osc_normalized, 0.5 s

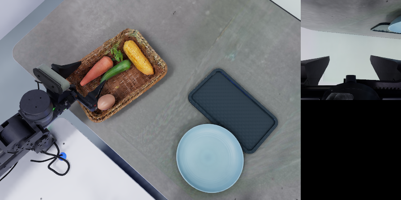R 241 -311 122, 96 -7 -27, 4 99 -10, 88. L 240 300 123, 96 3 -27, -3 100 -1, 88. Camera 165 15 781, 19 15 -97, 65 -76 0

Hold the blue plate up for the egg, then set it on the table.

[0.025, 0.062, -0.024, 0.153, 0.274, 0.058, -0.82, -0.024, -0.016, 0.008, -0.072, 0.270, -0.178, -0.83]
